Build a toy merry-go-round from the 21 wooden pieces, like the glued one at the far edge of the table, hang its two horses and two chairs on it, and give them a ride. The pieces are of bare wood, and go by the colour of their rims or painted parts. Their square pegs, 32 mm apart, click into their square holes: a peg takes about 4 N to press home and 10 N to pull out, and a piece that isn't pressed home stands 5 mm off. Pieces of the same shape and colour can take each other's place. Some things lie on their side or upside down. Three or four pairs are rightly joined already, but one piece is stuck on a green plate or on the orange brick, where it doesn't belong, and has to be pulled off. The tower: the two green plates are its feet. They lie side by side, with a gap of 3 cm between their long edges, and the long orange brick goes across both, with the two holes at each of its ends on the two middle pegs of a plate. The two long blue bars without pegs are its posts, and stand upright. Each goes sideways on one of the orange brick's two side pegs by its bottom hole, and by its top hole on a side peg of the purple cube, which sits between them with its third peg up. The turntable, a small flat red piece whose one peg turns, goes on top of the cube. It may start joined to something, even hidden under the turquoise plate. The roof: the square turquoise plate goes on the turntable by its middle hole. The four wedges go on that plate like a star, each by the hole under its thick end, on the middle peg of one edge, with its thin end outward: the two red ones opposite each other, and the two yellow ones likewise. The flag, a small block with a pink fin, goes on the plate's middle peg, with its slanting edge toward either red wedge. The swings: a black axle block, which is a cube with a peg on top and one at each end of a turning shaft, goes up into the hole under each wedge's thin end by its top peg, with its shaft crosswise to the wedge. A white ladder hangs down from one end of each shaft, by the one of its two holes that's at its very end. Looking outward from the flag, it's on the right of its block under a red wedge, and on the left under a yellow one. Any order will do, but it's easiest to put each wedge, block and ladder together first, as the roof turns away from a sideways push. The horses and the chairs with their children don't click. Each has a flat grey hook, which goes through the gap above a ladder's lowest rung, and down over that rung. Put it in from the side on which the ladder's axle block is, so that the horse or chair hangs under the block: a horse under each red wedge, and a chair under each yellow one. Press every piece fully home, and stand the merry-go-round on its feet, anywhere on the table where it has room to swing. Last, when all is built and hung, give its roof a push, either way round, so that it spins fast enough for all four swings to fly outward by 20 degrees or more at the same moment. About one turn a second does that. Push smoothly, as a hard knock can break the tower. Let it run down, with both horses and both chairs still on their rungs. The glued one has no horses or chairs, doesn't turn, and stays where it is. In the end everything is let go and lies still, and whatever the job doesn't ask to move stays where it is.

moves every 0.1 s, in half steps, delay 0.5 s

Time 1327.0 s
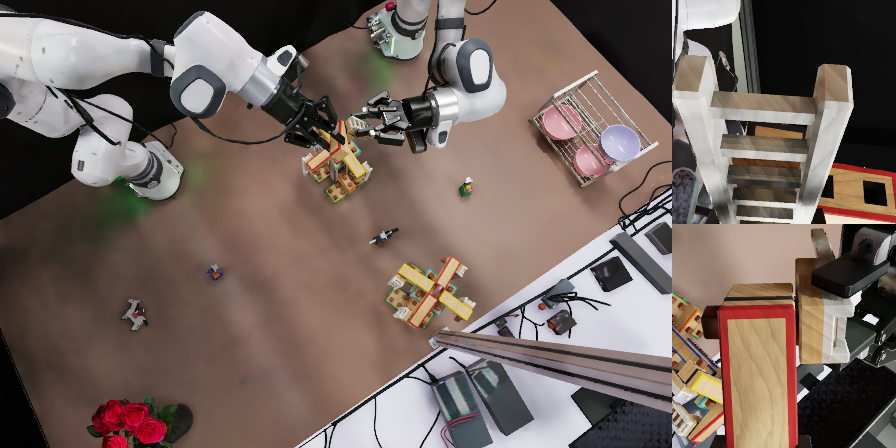C577 R497700340572560465569434529031e333663367 L506703355404491474527492404044e563666484

R504490498 L489514501
R504494498 L493510499
R504498498 L497506499
L501502497
R504502500
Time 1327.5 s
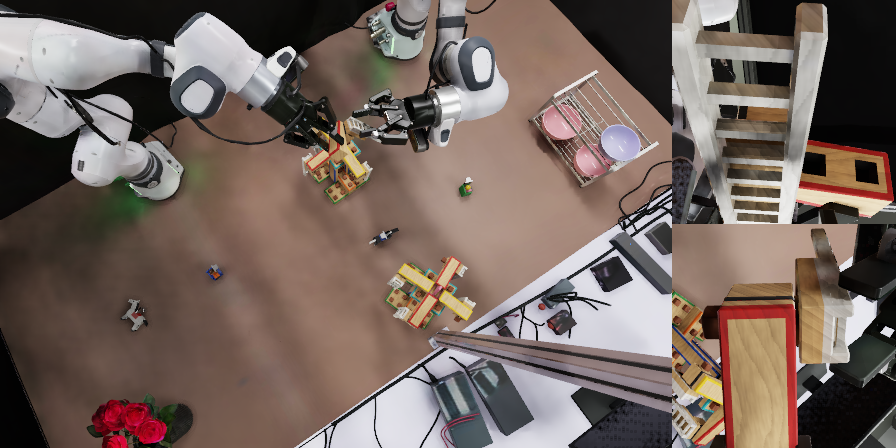C577 R496700341572560465570434529031e333663367 L506702355404491474527492404048e563666484

R504502500 L517500503
R504502500 L532500506
R504502500 L550502511
R504502500 L566506516
R504502500 L564508517500500496500
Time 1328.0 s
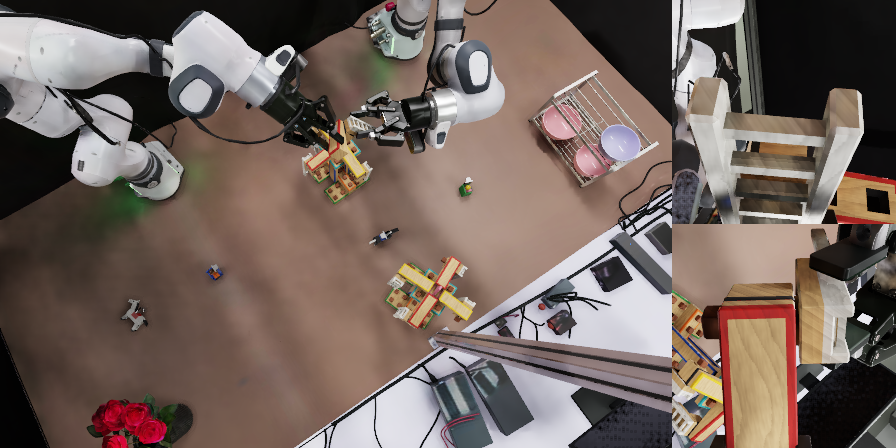C577 R496699340572560465569434529031e332663367 L505704355404491475526493404048e563666483

R504502500 L558512518499500494500
R504502500 L545512518500502491500
R504502500 L538512519500502487500
R504502500 L538512521501504484500
R504502500 L541508520500504482500
